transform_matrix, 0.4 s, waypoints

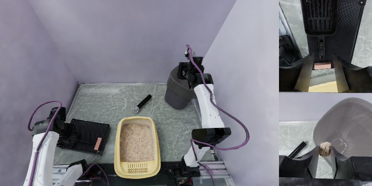R 511 -305 368, 89 -2 -45, -2 -100 1, 29. L 173 380 186, 16 38 -91, 98 -17 10, 45. Camera -50 -2 858, 63 -4 -78, -3 -100 3
right matrix: 0.454 -0.023 0.891 0.511 -0.003 -1.000 -0.024 -0.305 0.891 0.008 -0.454 0.368; gripper: 0.029
left matrix: 0.115 0.980 0.163 0.173 0.908 -0.170 0.382 0.380 0.402 0.104 -0.910 0.186; gripper: 0.045

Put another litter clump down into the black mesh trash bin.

right matrix: 0.376 -0.112 0.920 0.573 -0.046 -0.994 -0.102 -0.373 0.926 -0.004 -0.379 0.355; gripper: 0.000
left matrix: 0.117 0.980 0.163 0.173 0.908 -0.172 0.381 0.379 0.402 0.104 -0.910 0.186
